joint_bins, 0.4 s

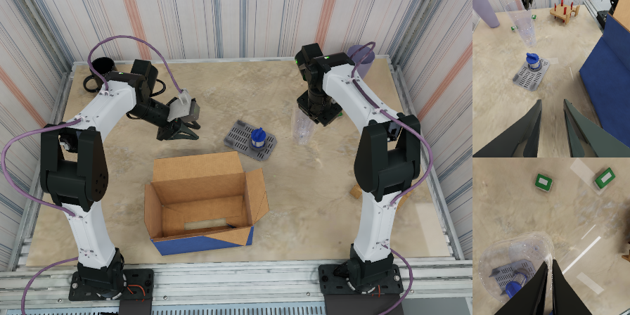R joints 16 114 100 -69 13 65, 406 -234 132, 18 -18 -97, -78 -63 -3, 7. L joints -12 111 89 -60 50 81, 356 101 155, -7 -76 -64, -100 9 0, 29. Camera -169 -2 936, 50 0 -87, -2 -100 -1

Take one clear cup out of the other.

131 131 161 101 126 122 0 128 128 128 128 128 128 83
